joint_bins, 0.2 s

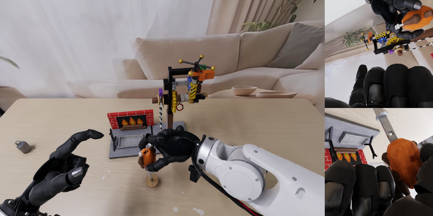R joints -65 -46 35 -105 -23 -4 6, 394 35 182, -31 81 -50, -93 -36 0, 40, tips -20 -121 204, 1 -176 207, -4 -123 119, -5 -129 104, 21 -117 97. L joints 131 -55 -89 -125 -8 -21 -1, 320 122 315, 7 -90 43, 98 -1 -18, 67, tips -42 116 206, -17 195 203, -4 127 108, 4 136 94, 15 128 80. Camera 161 -10 622, 70 1 -72, 0 -100 -1

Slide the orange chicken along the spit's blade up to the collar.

127 127 127 131 127 126 126 0 128 128 128 128 128 128 128 128 128 128 128 128 128 128 128 128 128 128 128 128 128 128 189 128 128 128 128 128 128 128 128 128 128 128 128 128 128 128
